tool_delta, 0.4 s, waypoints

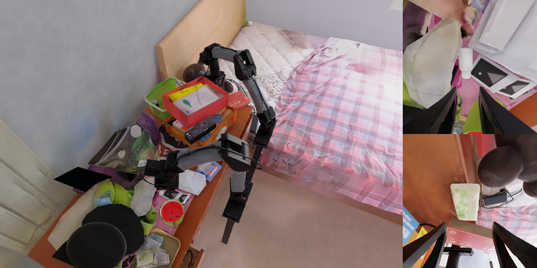R 102 1072 1149, 17 96 -21, 57 8 82, 70. L -166 1054 476, -26 97 3, 97 25 5, 33. Camera 1128, 0 80 59, 100 0 0

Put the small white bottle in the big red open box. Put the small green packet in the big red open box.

R507494528493495502499 L497494530501500500499
